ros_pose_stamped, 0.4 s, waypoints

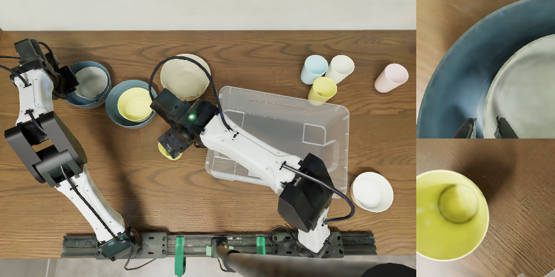R 296 101 144, 22 18 -96, 67 -75 2, 92. L 485 482 77, 39 9 -92, 49 -86 12, 13. Camera 25 40 904, 32 -1 -95, 0 -100 1
right_pose: {position: {x: 0.2960, y: 0.1009, z: 0.1440}, orientation: {x: -0.924, y: -0.354, z: -0.138, w: 0.044}}
right_gripper: {position: 0.0924}
left_pose: {position: {x: 0.4853, y: 0.4819, z: 0.0774}, orientation: {x: 0.943, y: 0.261, z: 0.205, w: 0.006}}
left_gripper: {position: 0.0135}

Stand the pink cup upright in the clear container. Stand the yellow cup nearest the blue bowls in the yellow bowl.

right_pose: {position: {x: 0.3632, y: -0.0208, z: 0.1997}, orientation: {x: -0.953, y: -0.218, z: -0.204, w: 0.043}}
right_gripper: {position: 0.0930}
left_pose: {position: {x: 0.4567, y: 0.4653, z: 0.1495}, orientation: {x: 0.955, y: 0.210, z: 0.210, w: 0.004}}
left_gripper: {position: 0.0551}
